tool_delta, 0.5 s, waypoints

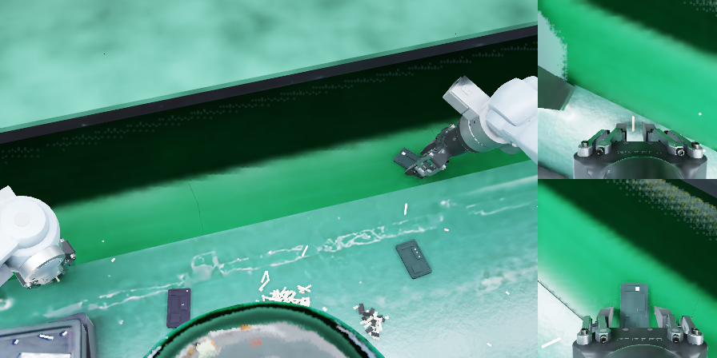R 286 1021 657, -33 91 26, 62 0 79, 56. L -368 1009 418, -16 97 20, 78 0 63, 20. Camera 1021, 0 85 52, 100 0 0

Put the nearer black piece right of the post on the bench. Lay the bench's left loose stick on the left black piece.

R502501500500501500496 L497499503501500500498
